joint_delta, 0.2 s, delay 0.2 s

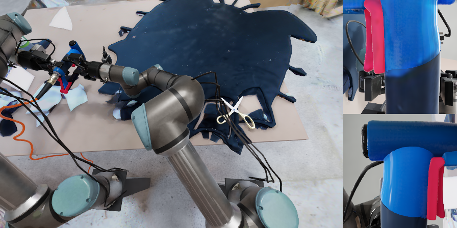R joints 128 -24 61 -218 -48 -84, 511 499 225, 17 99 1, -9 3 -100, 72. L joints 121 -47 63 -32 -139 -107, 484 517 232, -15 -97 -17, 6 -18 98, 48. Camera 70 -23 741, 39 7 -92, 7 -100 -5

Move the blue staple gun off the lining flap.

R479461582455521501499 L500500500500500500459
